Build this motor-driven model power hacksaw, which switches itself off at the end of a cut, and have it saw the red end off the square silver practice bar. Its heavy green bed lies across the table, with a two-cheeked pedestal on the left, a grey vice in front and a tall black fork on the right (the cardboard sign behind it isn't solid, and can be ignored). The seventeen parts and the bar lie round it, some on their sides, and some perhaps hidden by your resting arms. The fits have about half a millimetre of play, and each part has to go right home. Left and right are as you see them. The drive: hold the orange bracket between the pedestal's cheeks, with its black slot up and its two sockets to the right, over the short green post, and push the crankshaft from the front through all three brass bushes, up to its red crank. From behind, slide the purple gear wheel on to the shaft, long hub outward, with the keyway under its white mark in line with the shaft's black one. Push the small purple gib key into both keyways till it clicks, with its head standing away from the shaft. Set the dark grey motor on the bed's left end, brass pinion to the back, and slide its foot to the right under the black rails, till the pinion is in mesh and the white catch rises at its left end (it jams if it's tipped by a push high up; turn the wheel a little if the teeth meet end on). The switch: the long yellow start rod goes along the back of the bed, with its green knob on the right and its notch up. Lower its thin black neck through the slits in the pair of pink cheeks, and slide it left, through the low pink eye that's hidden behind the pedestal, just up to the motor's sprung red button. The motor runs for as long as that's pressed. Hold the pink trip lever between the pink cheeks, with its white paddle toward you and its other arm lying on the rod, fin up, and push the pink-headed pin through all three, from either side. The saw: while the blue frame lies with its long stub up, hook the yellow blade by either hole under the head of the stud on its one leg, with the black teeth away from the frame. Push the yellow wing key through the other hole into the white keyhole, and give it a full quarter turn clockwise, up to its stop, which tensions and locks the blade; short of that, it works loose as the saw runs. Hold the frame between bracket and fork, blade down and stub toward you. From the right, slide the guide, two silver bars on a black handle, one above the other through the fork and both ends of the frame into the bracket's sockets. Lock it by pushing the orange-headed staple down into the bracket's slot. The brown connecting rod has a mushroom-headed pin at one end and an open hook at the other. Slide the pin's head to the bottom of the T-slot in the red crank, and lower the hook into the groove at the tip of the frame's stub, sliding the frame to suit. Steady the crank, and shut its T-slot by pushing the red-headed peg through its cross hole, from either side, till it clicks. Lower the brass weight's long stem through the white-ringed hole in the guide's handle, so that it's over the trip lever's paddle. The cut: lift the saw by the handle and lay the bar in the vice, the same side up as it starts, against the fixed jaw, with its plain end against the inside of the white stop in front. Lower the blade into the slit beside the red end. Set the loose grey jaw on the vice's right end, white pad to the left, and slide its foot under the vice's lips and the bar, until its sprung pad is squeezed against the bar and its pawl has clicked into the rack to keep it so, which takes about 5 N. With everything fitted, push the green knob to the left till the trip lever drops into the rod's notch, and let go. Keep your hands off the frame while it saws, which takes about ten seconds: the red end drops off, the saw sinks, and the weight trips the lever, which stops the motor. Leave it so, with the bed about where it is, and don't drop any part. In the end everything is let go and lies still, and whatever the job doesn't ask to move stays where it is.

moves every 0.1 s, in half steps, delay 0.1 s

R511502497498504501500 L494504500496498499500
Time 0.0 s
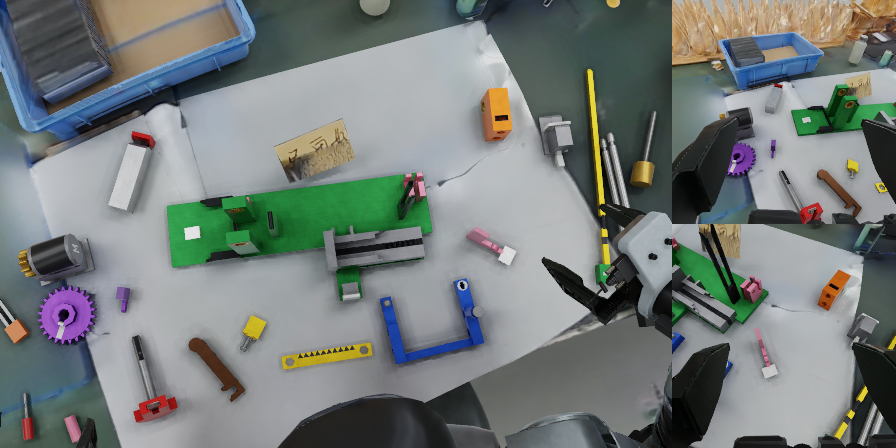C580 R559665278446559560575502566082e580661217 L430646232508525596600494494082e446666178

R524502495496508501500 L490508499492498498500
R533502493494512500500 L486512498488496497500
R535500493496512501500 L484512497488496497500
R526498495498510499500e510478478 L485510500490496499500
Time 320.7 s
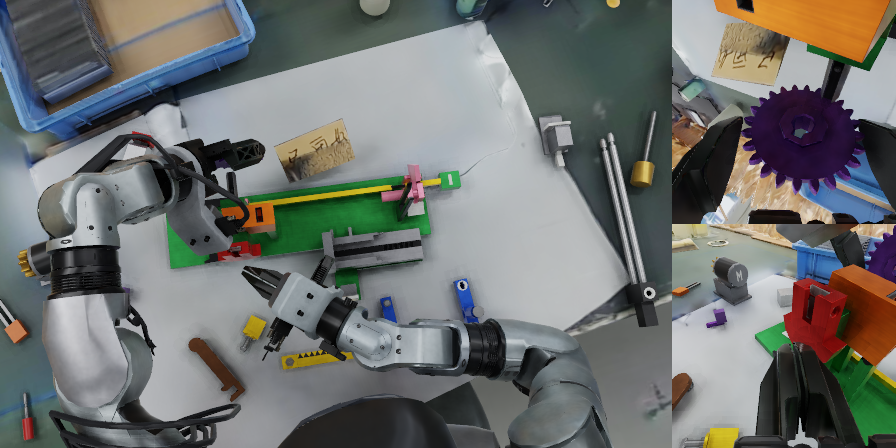C580 R468683269415523547548499588000e554674244 L465679302539582543413548488076e447634243

R491492487 L490514499498500506490
R491492487 L490512499498500506490
R491492487 L488514499498498506490
R492490485 L488512499500498506490
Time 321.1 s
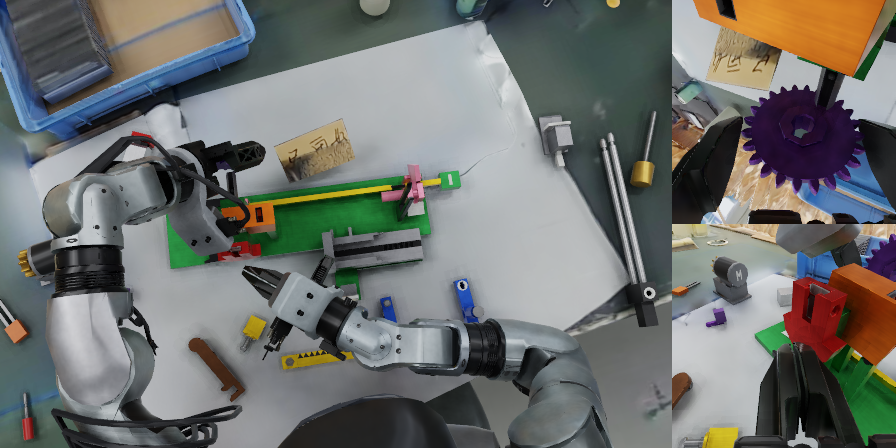C580 R468683269415523547548499588000e554674244 L465680302539582542413548488076e447635243

R492490485 L490512499500498506490
R493492488 L493508502
R495494490 L493508502
R495494490 L491508502
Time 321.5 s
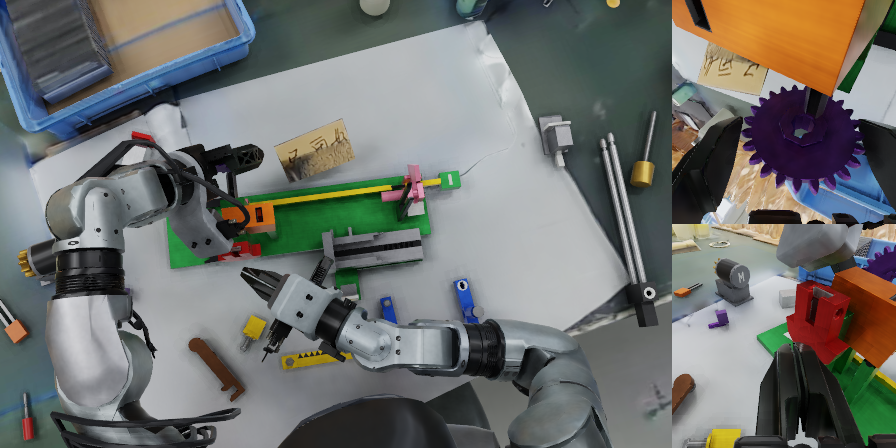C580 R467683268414522546547499588000e553674244 L465682302538582542413547487076e446636243

R495494490 L489512501498500508490
R495494490 L490512499498500508490
R495494490 L488510499500500508490
R495494490 L488504499500500506490
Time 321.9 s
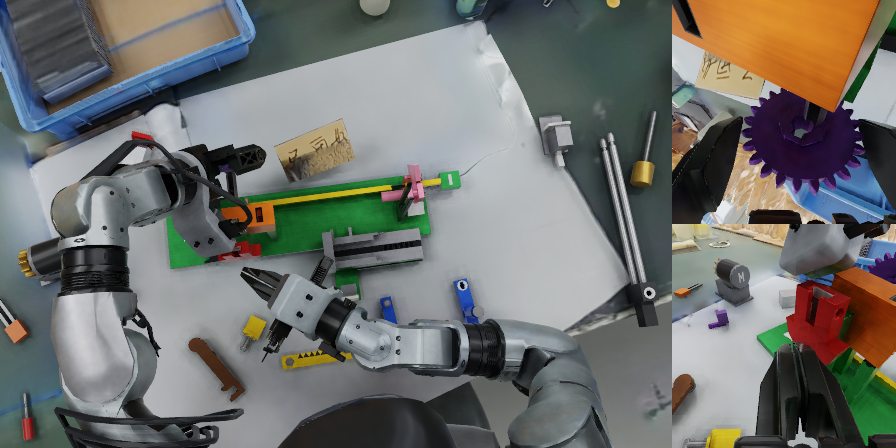C580 R467683268414522546547499588000e553675244 L465684302538582542412547487076e447636243

R496496493 L490504499
R497498495 L492502500
L492502500
L492502500
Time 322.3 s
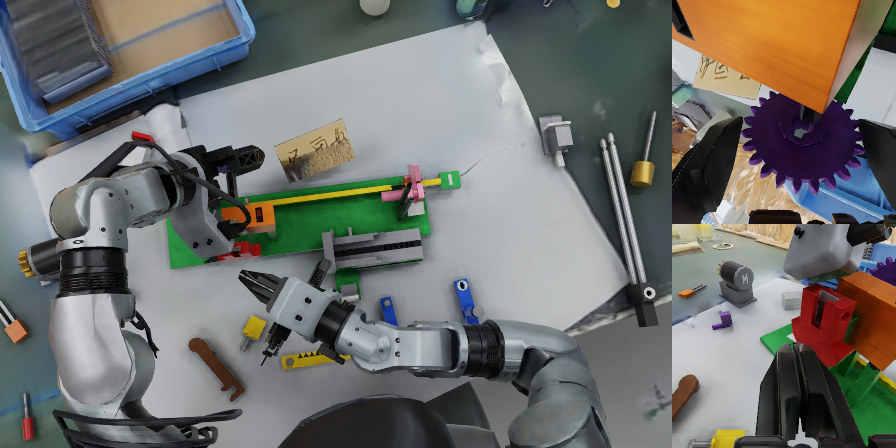C580 R467682267413521545546499589000e553675244 L465684302538582542412547488076e447636243

L492502500
L492502500
L492504500
L494502500
L494500500
L494500500
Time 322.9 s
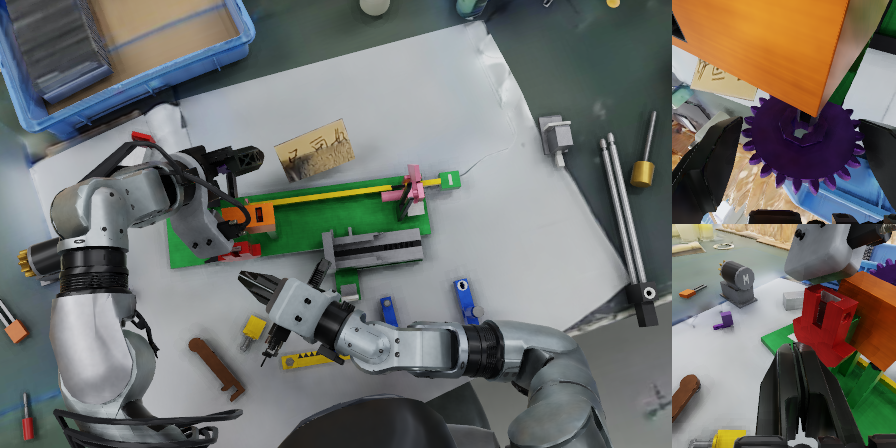C580 R467682267413521545546499589000e553675244 L464684302537583542412546487076e447636243

L494500500
L494498500
L494498500
L494500500
L494500500
L494500500
L494500500
L494498500
L494498500
L494498500
L494498500
L494498500
L496498501
L498498501
R499500502 L496498501
R498500506 L498500501
R497500510
R499502512
